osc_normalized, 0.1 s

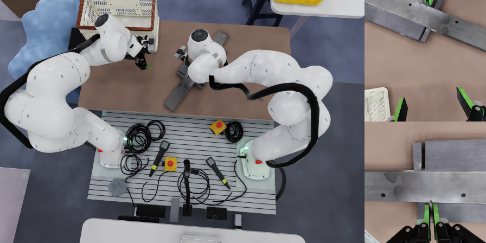R 376 -27 63, -1 0 -100, 89 -46 0, 8. L 402 221 138, 3 -42 -91, -100 -7 1, 88. Camera -184 13 1182, 25 1 -97, 7 -100 1

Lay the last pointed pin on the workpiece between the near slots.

[-0.001, 0.053, -0.049, 0.006, 0.003, -0.017, 1.00, 0.000, 0.000, 0.000, 0.000, 0.000, 0.000, -1.00]
